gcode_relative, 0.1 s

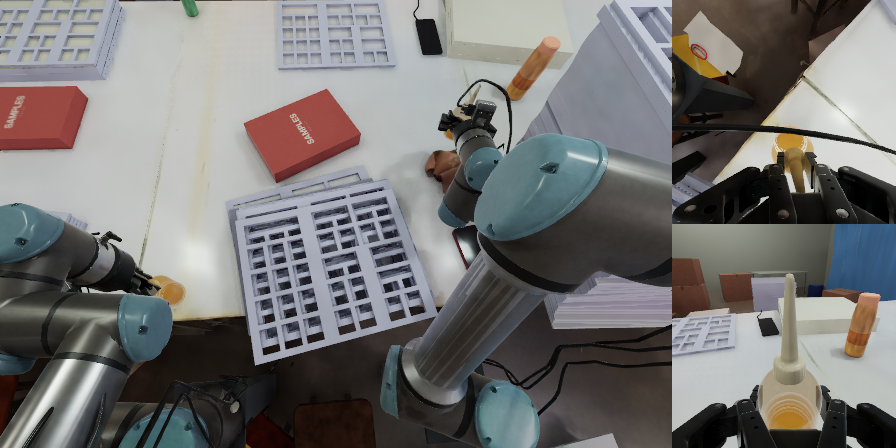R 694 -391 152, 85 -24 -47, -27 -96 0, 61. L 285 384 139, -1 0 -100, 76 65 -1, 26. Camera 133 19 804, 37 -6 -93, -7 -100 4

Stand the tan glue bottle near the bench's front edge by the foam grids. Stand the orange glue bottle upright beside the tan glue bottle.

T1 G91 G1 X-3.2 Y30.9 Z2.6 A0.0 B0.0 C4.4 S20.5
T2 G91 G1 X-0.5 Y18.3 Z0.0 A0.0 B0.0 C0.0 S0.3
